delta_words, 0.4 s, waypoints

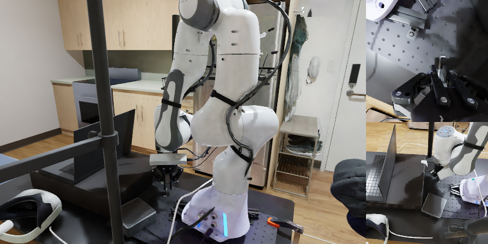R -63 540 830, 1 100 -1, -100 1 -3, 20. Camera 574, 0 30 95, 100 0 0

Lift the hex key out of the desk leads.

R left 6 down 25 away 4 tipleft 1 close 1
